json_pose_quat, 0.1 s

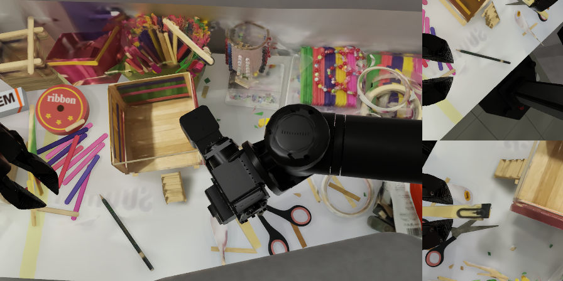R 266 -3 69, -2 -5 -100, 55 -83 3, 23. L 262 316 132, -32 -38 -87, -76 64 0, 21. Camera 153 36 897, 28 2 -96, 6 -100 0
{"right": {"position": [0.266, -0.003, 0.069], "rotation": [0.023, 0.957, 0.287, -0.015], "gripper": 0.023}, "left": {"position": [0.262, 0.316, 0.132], "rotation": [0.234, 0.407, -0.876, 0.111], "gripper": 0.021}}

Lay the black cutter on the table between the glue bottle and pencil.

{"right": {"position": [0.224, 0.043, 0.065], "rotation": [0.008, 0.981, 0.191, -0.018], "gripper": 0.000}, "left": {"rotation": [0.233, 0.406, -0.876, 0.111], "gripper": 0.022}}
